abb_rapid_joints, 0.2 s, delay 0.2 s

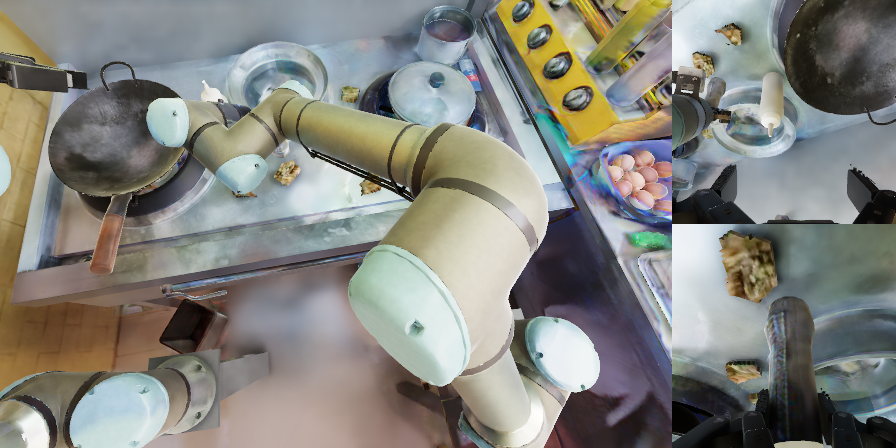R joints 132 -50 74 -124 -133 77, 594 107 152, 54 -42 -73, 60 80 -1, 41. L joints 83 -109 111 -133 -104 16, 498 380 427, 60 -30 -74, 45 89 0, 88. Camera 74 12 774, 35 -5 -94, -13 -99 0
T_ROB_R: MoveAbsJ [132.3,-49.7,74.2,-123.8,-132.8,76.5], vmax, fine, tool0;
T_ROB_R: g_MoveTo 41.1;
T_ROB_L: MoveAbsJ [83.1,-109.5,111.3,-132.5,-103.9,16.0], vmax, fine, tool0;
T_ROB_L: g_MoveTo 87.6;

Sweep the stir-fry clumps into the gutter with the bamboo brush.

T_ROB_R: MoveAbsJ [132.9,-48.9,73.9,-124.6,-134.0,77.2], vmax, fine, tool0;
T_ROB_R: g_MoveTo 0.9;
